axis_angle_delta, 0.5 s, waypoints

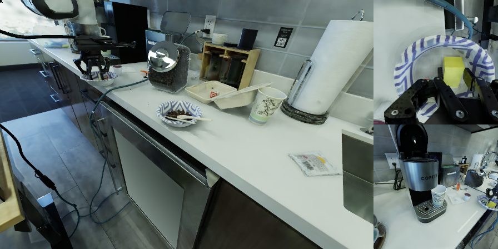R 449 70 23, 1 7 -100, -99 11 -1, 40. Camera 207 -673 282, 64 52 -56, 67 -73 10

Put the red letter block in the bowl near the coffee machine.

position: 0.0 -0.2 4.4; rotation: 0.22 -0.37 -0.90 0.1; gripper: 3.9
